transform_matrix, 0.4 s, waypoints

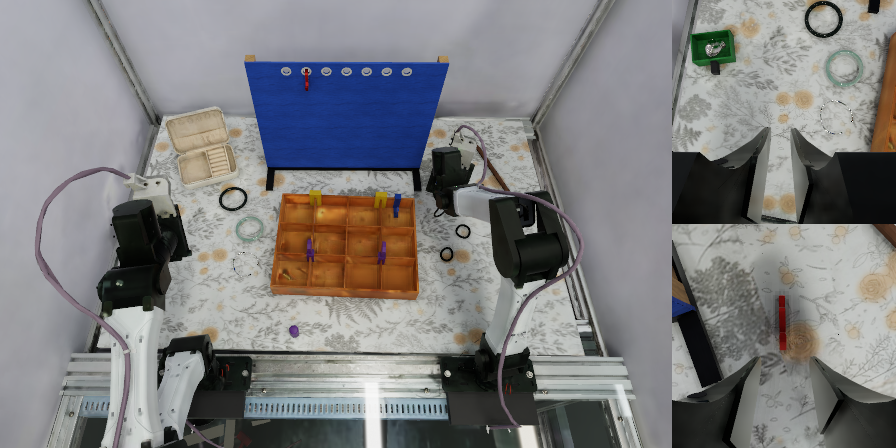R 482 -271 45, 75 -30 -60, -36 -93 1, 42. L 227 344 228, 80 14 -58, 16 -99 -2, 18. Camera -176 25 981, 50 0 -87, 0 -100 0
right matrix: 0.561 -0.360 0.746 0.482 -0.207 -0.933 -0.295 -0.271 0.802 0.011 -0.597 0.045; gripper: 0.042
left matrix: 0.578 0.160 0.800 0.227 0.079 -0.987 0.140 0.344 0.812 -0.018 -0.583 0.228; gripper: 0.018

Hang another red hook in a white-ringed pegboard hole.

right matrix: 0.561 -0.350 0.750 0.501 -0.208 -0.937 -0.282 -0.276 0.801 0.002 -0.598 0.022
left gripper: 0.019
